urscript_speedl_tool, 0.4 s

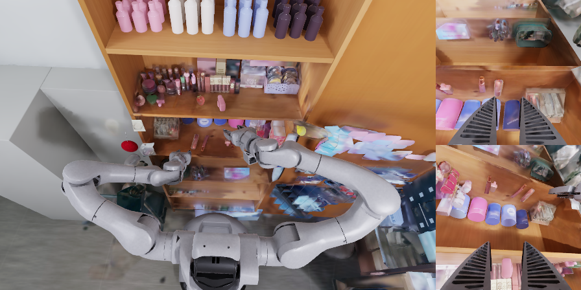R 80 893 629, -29 62 73, -94 -3 -35, 58. L -161 1147 653, 3 70 71, -100 0 4, 43. Camera 1270, 2 85 52, 100 -2 0

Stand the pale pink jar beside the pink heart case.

speedl(in_tool([0.083, -0.072, 0.224, 0.30, 0.25, 0.54]), a=5) # right
rq_move(128) # right
speedl(in_tool([0.000, 0.000, 0.000, 0.00, 0.00, 0.00]), a=5) # left
rq_move(160) # left
